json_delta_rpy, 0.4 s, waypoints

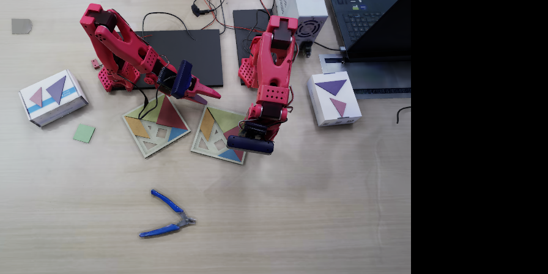R 76 45 33, 24 75 -61, -21 -57 -79, 56. L 187 157 50, -7 3 -100, -74 -67 3, 39. Camera 388 24 622, -34 2 -94, 4 100 1

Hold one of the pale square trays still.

{"right": {"position": {"x": -0.7, "y": -5.1, "z": -13.0}, "rotation": {"roll": 0.6, "pitch": -0.2, "yaw": 0.0}, "grip": 0.50}, "left": {"position": {"x": -0.8, "y": -62.3, "z": -2.4}, "rotation": {"roll": 0.3, "pitch": -0.3, "yaw": -9.6}, "grip": 0.30}}
